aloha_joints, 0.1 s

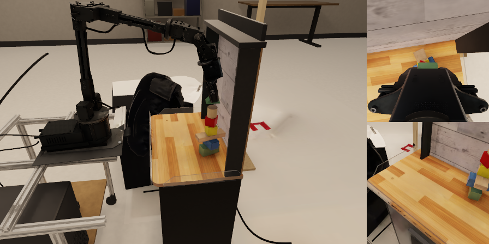R joints -17 7 6 2 62 -6, 349 -96 202, 27 -7 -96, -20 -98 1, 28. Camera 165 -673 466, 15 85 -50, 99 -17 0
[-0.291, 0.127, 0.109, 0.035, 1.084, -0.111, 0.54]

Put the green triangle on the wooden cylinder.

[-0.281, 0.134, 0.137, 0.040, 1.056, -0.121, 0.34]
